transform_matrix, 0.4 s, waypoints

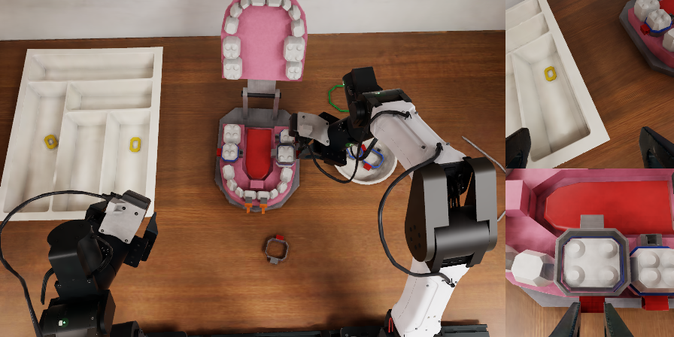R 389 -99 80, 2 60 -80, 100 -7 -3, 16. L 242 234 172, 80 -17 -57, -36 -90 -24, 73. Camera 32 30 906, 36 -2 -93, -3 -100 1
right matrix: 0.076 0.997 0.019 0.389 0.796 -0.072 0.601 -0.099 0.600 -0.030 -0.799 0.080; gripper: 0.016
left matrix: 0.475 -0.362 0.802 0.242 -0.403 -0.900 -0.167 0.234 0.782 -0.244 -0.573 0.172; gripper: 0.073

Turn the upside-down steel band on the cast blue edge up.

right matrix: 0.029 0.996 0.079 0.397 0.781 -0.072 0.620 -0.097 0.624 0.044 -0.780 0.132; gripper: 0.000
left matrix: 0.477 -0.357 0.803 0.242 -0.397 -0.903 -0.165 0.234 0.784 -0.240 -0.572 0.173; gripper: 0.074
